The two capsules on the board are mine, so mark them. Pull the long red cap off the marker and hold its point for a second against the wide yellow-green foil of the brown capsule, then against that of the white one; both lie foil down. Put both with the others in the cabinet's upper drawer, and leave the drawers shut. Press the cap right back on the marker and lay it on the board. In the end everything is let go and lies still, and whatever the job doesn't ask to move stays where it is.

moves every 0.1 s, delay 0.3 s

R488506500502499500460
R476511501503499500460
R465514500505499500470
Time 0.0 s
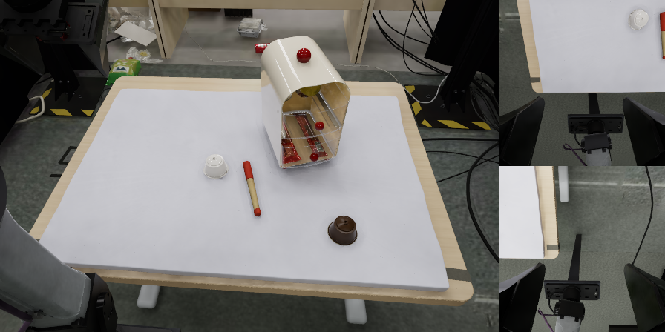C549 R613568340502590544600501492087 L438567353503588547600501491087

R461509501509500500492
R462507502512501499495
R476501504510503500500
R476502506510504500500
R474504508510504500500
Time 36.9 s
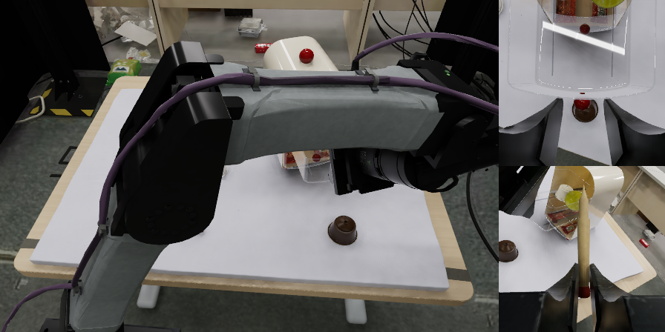C549 R578591337419499558553460575011 L534608341480564574596500526045

L501502491
L504500482
L506508477504505502525
L505520475508509504525
L500531480512512506515
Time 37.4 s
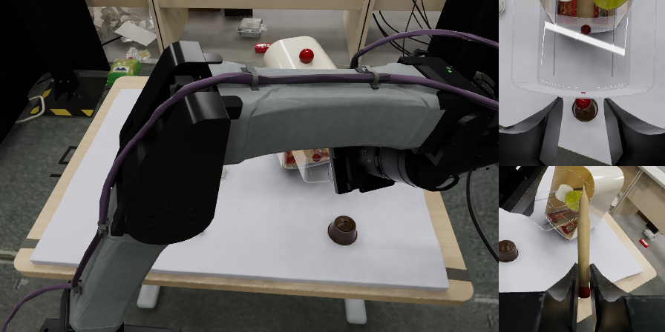C549 R578591337419499558553460575011 L534606338480564575596499527050

L502526488514512502500
L507515496514511497500
L510507500513510495500
L510505501512509496500
L508506500511508497500
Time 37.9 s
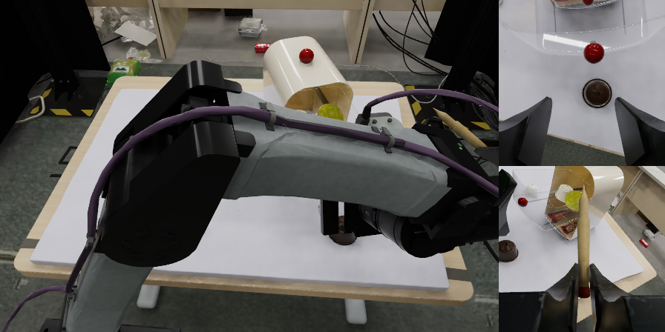C549 R578591337419499558553460575011 L532617329486555582599505514069

L507507499509507499500
L505505500508506499500
L505503500507505499500
L503504499507506499500
L503505498507506500500
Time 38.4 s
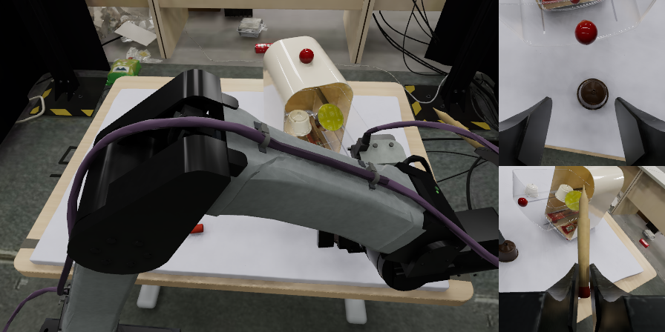C549 R578591337419499558553460575011 L534620328494548588600502506069

L502503498506505500500
L503500500505503499500
L502498501504502499500
L500499501504502500500
L499499501503502500500
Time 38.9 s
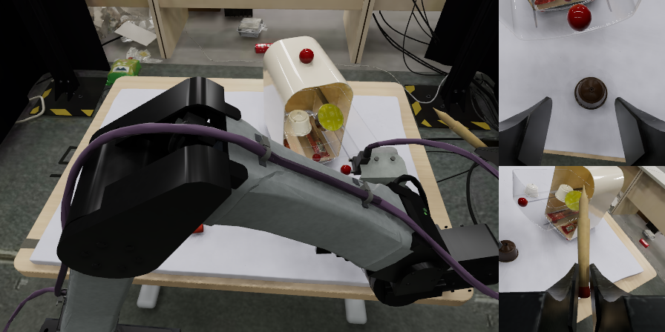C549 R578591337419499558553460575011 L534622328497545589600501502069

L499499500503502500500
hold
hold
hold
hold
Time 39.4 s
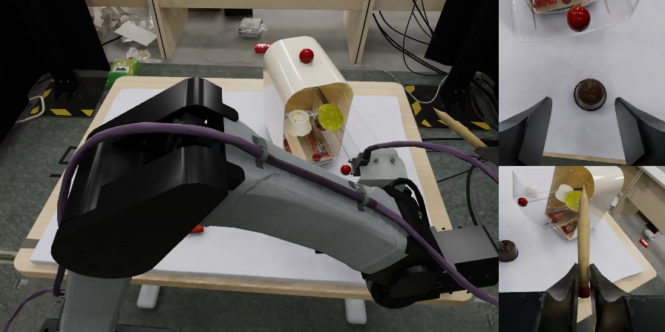C549 R578591337419499558553460575011 L534622328499543591600501501069

hold
hold
hold
L503510505
L507519510
